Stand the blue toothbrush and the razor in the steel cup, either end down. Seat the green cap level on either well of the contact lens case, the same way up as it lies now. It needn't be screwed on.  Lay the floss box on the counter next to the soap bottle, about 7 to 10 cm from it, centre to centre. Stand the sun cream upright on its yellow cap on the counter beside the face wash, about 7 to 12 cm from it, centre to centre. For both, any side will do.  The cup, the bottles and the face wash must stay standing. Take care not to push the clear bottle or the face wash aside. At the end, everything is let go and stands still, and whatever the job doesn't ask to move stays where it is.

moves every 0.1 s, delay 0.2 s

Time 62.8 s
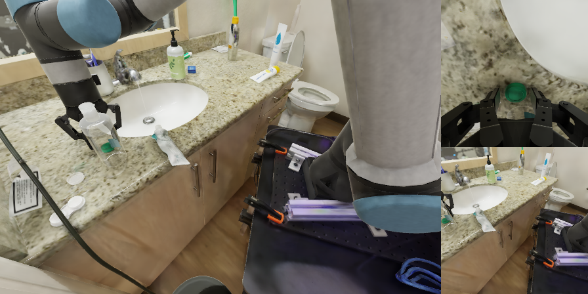C546 R431588334515596476585500553043

R500497501
R500497501
R499497501
R499497501
R499498501
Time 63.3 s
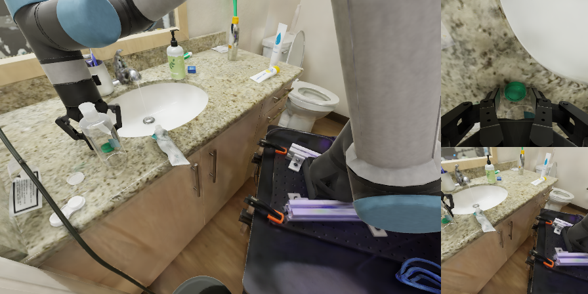C546 R431588334515596476585500553043

R499498501
hold
hold
hold
hold
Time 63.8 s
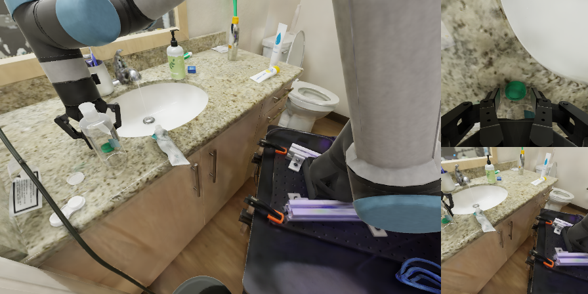C546 R431587334515596476585500553043

hold
R500501501500500500460
R500501500500500500460
R500501500500500500460
hold
R500501500500500500469
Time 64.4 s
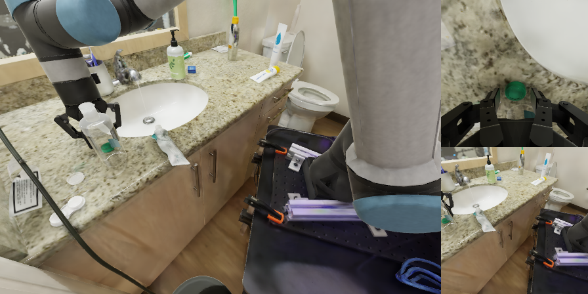C546 R430587334514596476585500553030

R501501500500500500471
R501501500500500500471
R501501500500500500471
hold
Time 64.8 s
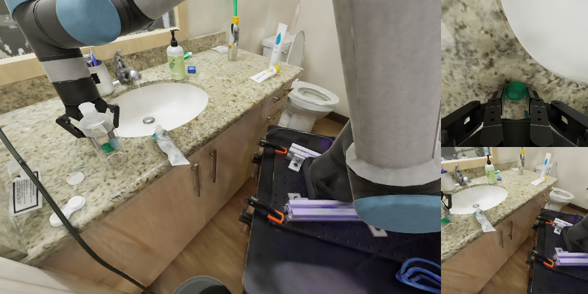C546 R430587334514596476585500553029

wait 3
R500497500
R500494501
R499486501
R498479503
R498477503
R498477503
R498483502
R499488501
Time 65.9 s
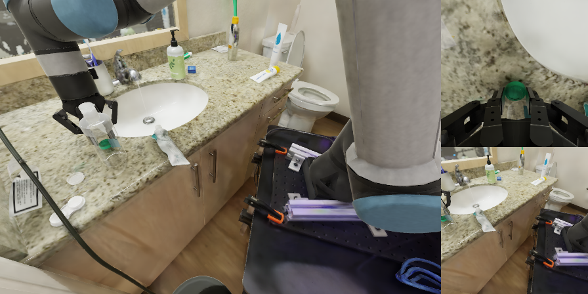C546 R430583335514596476585500553029

R499492501
R499495501
R499496501
R499497500
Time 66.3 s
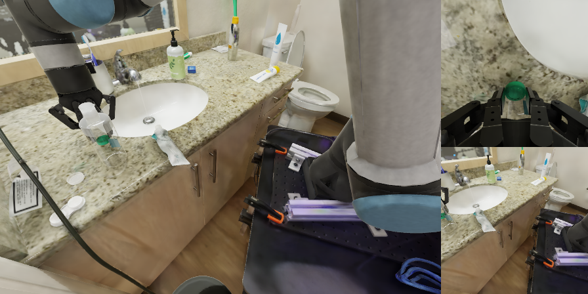C546 R430581335514596476585500553029

R499498500
hold
hold
hold
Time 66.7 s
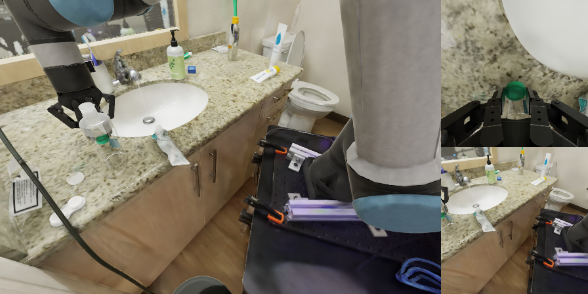C546 R430580335514596476585500553029

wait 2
R500499498
R499498496500499499490
R497494492500498499490
R495492488500496500490
R493490485500495500490
R492490483500495500490
R491489482500494500490
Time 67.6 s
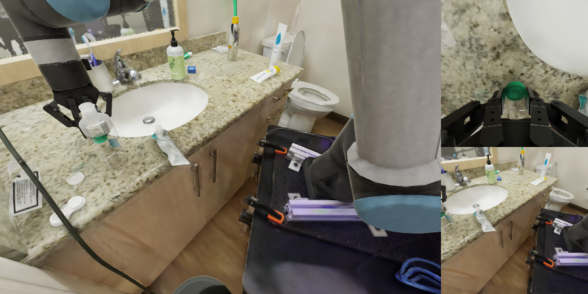C546 R429578333515596477584500554029

R491489481500494499490
R491489481500494499490
R491490480500494499490
R491490480500494499490
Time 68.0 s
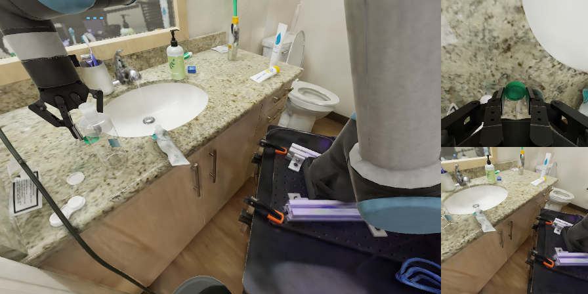C546 R427574329516596478582500558029

R491490480500494499490
R491490480500494499490
R491490480500494499490
R491490480500494500490
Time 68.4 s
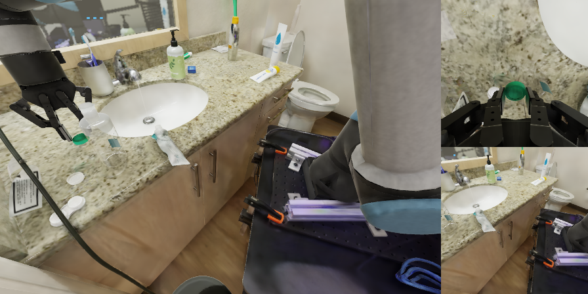C546 R424571324517596479578500562029

R491490481500494500490
R491490481500494500490
R491490481500495499490
R491490480500495499490
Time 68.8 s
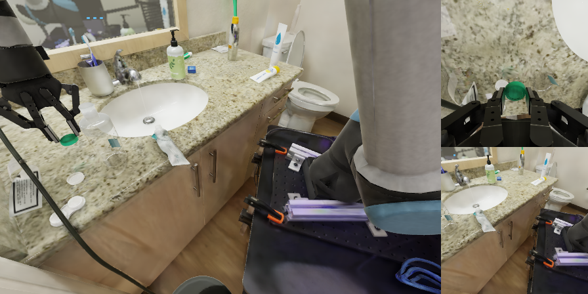C546 R422567320518596480575500566029

R491490480500495499490
R493494480499499499490
R496497481499504499490
R501503481499513499490
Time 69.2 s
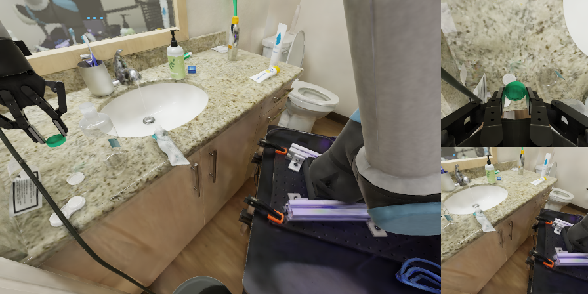C546 R420564315519596480573500568029

R505508481500521500490
R508512481500528500490
R510514481500531500490
R511515481500533500490
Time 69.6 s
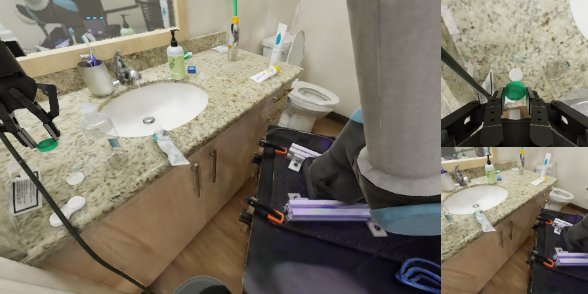C546 R420565312516596478581500559029

R512515481500534500490
R512515481499535500490
R513515481499535500490
R513515482499535500490
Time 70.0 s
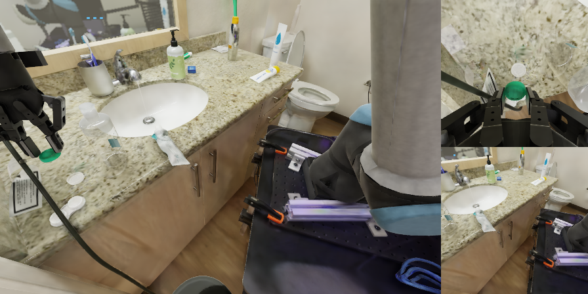C546 R423568307508596474595500531029

R513515482499535499490
R510512486500526499490
R510512486500525499490
R509511487500524500490
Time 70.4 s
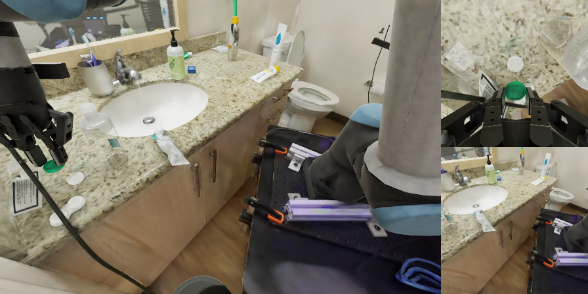C546 R426571303501596473600500504029

R509510488500521500490
R509510488500521500490
R508510488500521500490
R508510488499520500490
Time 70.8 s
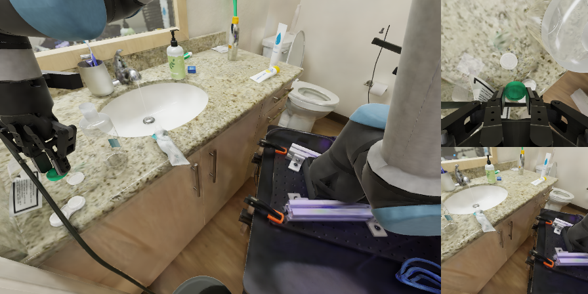C546 R427573301497596473599500487029

R507508490499517500490
R507508491499516500490
R507507491500515500490
R506507492500514500490
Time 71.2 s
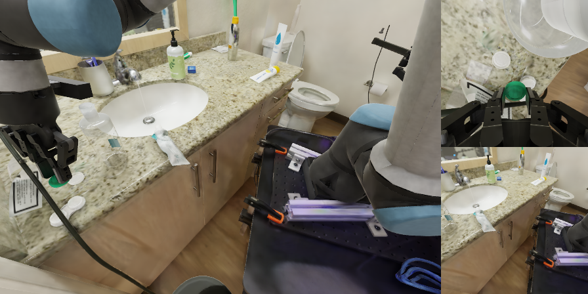C546 R429575299492596474595500470029

R506507492500514500490
R506507493500513500490
R505506494500510499490
R505506494500509499490
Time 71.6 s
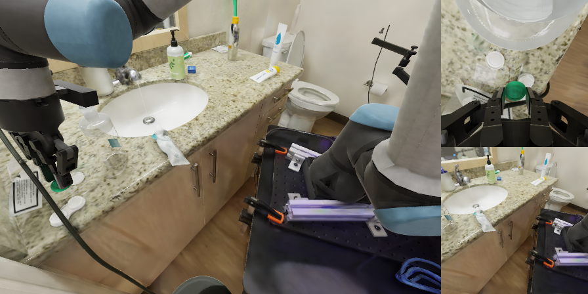C546 R430576297488596475591500459029

R504505494500508499490
R504505495500508500490
R504505495500508500490
R504505495500507500490
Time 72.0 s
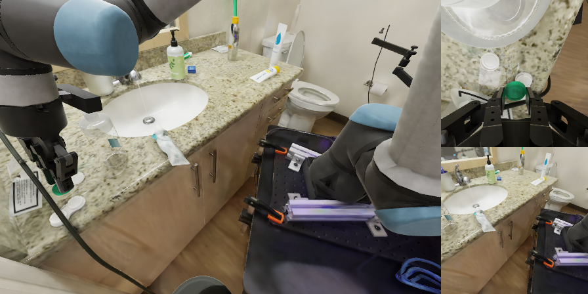C546 R431577296487596476588500452029

R504505495500507500490
R504504496500506500490
R504504496500506500490
R504504496500506500490
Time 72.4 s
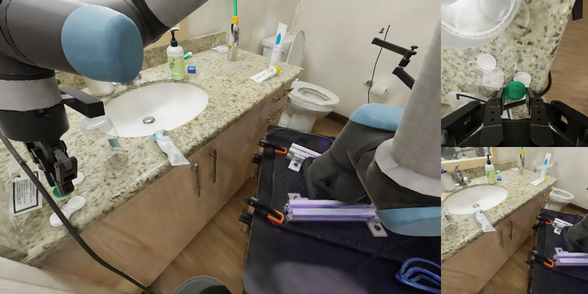C546 R431578295485596477585500447029

R503504496500505500490
R503504496500505499490
R503504496500505499490
R504504496500506499490
